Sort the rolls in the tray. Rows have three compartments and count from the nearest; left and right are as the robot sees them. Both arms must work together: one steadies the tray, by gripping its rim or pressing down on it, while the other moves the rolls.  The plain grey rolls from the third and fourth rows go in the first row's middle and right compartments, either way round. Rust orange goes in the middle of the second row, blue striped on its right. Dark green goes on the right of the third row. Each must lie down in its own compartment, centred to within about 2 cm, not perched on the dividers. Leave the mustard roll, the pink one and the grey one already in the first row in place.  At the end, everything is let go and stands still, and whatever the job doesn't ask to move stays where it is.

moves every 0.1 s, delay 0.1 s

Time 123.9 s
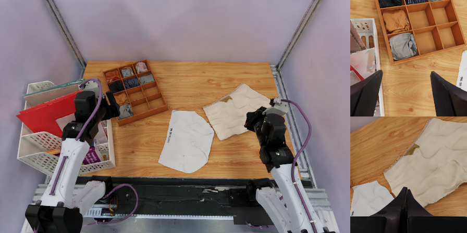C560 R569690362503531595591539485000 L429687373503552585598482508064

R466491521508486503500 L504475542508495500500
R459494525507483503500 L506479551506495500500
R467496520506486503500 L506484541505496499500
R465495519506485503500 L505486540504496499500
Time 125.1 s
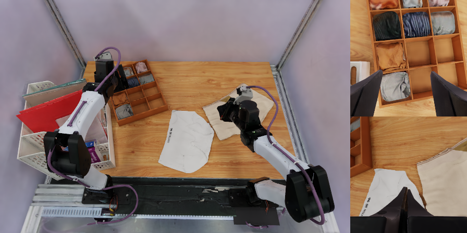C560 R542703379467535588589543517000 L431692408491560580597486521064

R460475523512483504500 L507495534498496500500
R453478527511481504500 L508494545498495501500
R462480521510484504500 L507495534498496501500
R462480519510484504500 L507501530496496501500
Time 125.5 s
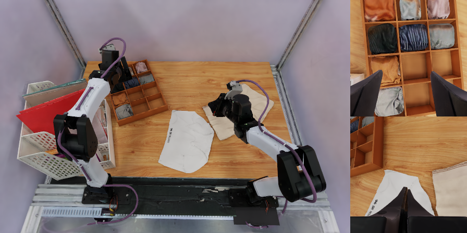C560 R532705385455533583585545528000 L433694420488562577596487525064

R460479520510483504500 L507504529495496501500
R453481525510481504500 L507503539496495501500
R461482520509484504500 L507503531497496501500
R461484517509483504500 L506513524495496501500
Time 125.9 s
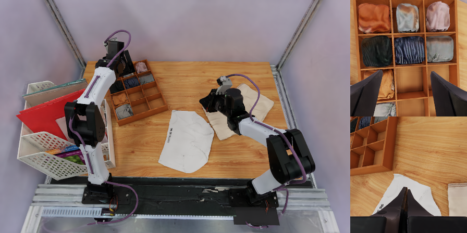C560 R523706391444532576580546539000 L434697431485566574595489529064

R460483518509483504500 L506518521494497501500
R453483523510481504500 L507521528494496501500
R461484518509483504500 L507517522495497501500
R461486516508483504500 L506519513495498501500
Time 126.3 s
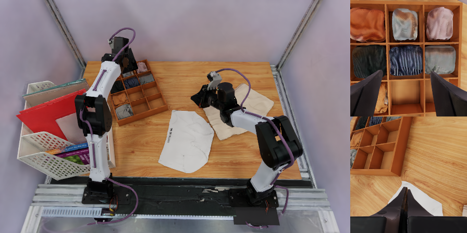C560 R513708397434530569573547550000 L435705440482570569594492532064

R460487517508482504500 L505518505495498502500
R452488521508480504500 L505515507497498502500
R462489514507483503500 L505508508
R462492511506483503500 L505505504
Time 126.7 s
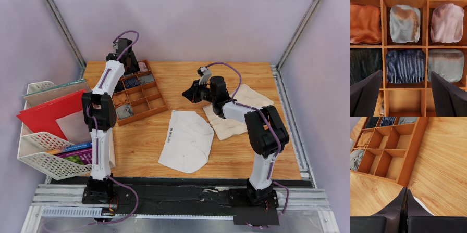C560 R503710404424527559564548560000 L435714442481574564594495534064

R462494511505482503500 L505500501
R455496517505480503500 L505496502
R464499510504483502500 L505496502
R466505505502484501500 L506496502
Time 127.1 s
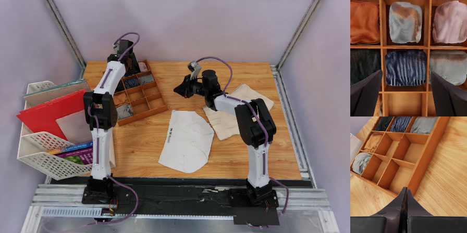C560 R493711410416524550555547569000 L435716443480575563594496535064

R469506503502486501500 L505496502
R468504507503486502500 L505497501
R470506505502487501500 L505497501
R477504501502489501500 L505497501
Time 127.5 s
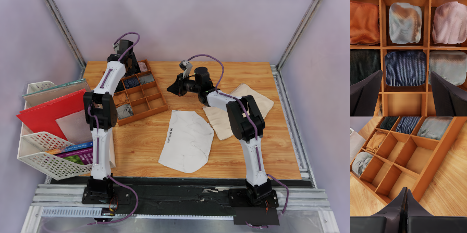C560 R485715414412523541547548575000 L435716443480575563594496535064

R481501499502491501500 L505495501
R484499498502493501500 L504495502
R485499499503493501500 L501495501
R486499499503494501500 L499495501
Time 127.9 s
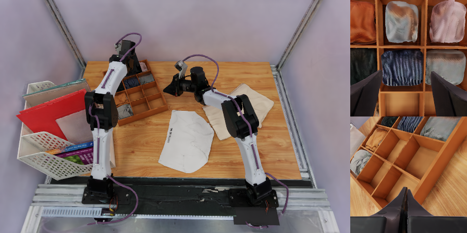C560 R481718415410523536543548576000 L436716443480575563594496535064

R487500499502494501500 L498496501
R487500499502494501500 L498496501
R488497499503495501500 L498496501
R489496498503495501500 L499496501
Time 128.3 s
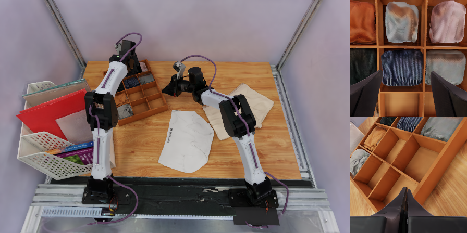C560 R479721416409523534542548577000 L436716443479574563594496535064

R490496497503495501500 L499496501
R491494497503496501500 L499496501
R492494498503496501500 L499496501
R493493497503496501500 L499497501
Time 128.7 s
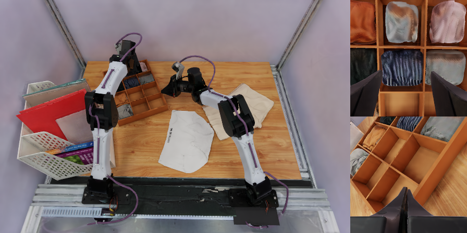C560 R478722416409523534541548577000 L436716443479574563594496535064

R493493497503496501500 L499496501
R493493497502496501500 L499497501
R493493497502496501500 L499497501
R494494497502496501500 L499497501
R496496498502497501500 L499497500
R498499498 L500498500
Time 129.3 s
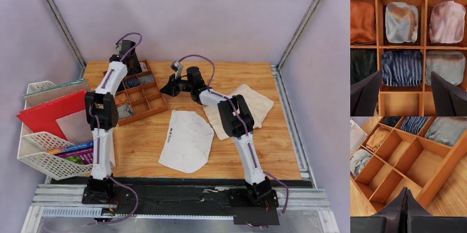C560 R476720416408522532539547579000 L436716443479574564594496535064

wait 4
R503502501 L500501499499501500500
R506504500 L500503499
R509509499 L499507497497501500500
R512514499 L499513496496501500500
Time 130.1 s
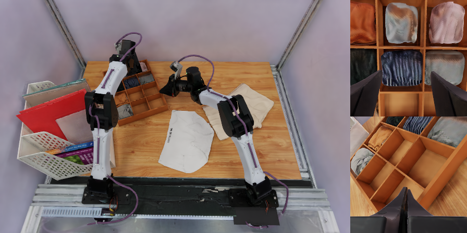C560 R476720415407522530537547580000 L436716443479574564594496535064

R510518499 L499516495495501500500
R508518500 L499519495495501500500
R507517502 L498521495494501500500
R508517501 L498523494494501500500
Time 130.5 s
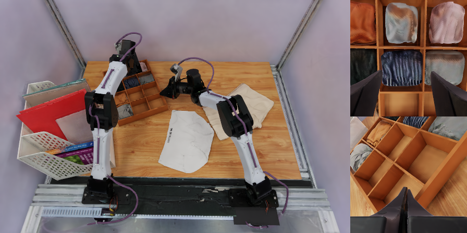C560 R476723414407522529536547581000 L436716443479574564594496535064

R508515501 L497525494494501500500
R508514501 L498526494493501500500
R507513502 L499528494493501500500
R508515502 L499528494493502500500
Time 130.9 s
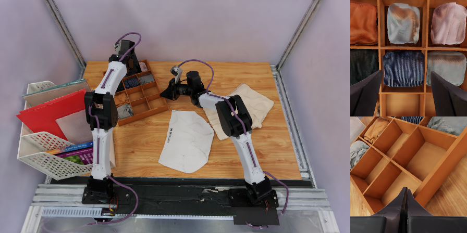C560 R476726414407521529536546581000 L436716443479574564593496536064

R508516502 L500528494493502500500
R509517501 L500529494493502500500
R509517501497502499500 L500529493493502501500
R510517501497502498500 L500529494493502501500
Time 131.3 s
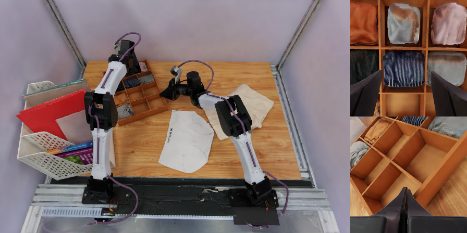C560 R476726414406519529534545582000 L435716443479574564593496536064

R510517501496502498500 L500529494493502501500
R510517501496502498500 L500527494493502501500
R510517501496502498500 L500526495494502500500
R510517500496502498500 L500522496495501500500
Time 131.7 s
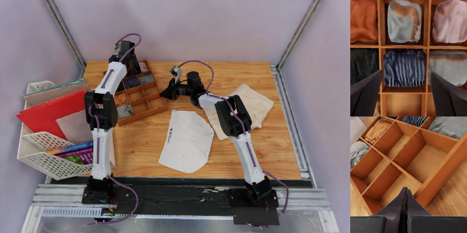C560 R476726414406519529534545583000 L435718442479576562594497535064

R510517501496503498500 L500515497497501500500
R509517501495503497500 L500504500
R508517501494503497500 L500497501
R508517501494503496500 L500494503
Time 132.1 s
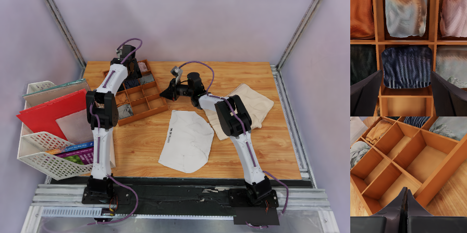C560 R476726414406517528533543584000 L435725441480579558594499534064

R507516500494502497500 L500494502
R507515500494502497500 L500495501
R506515500495502497500 L500495500
R506515500495502497500 L500495500
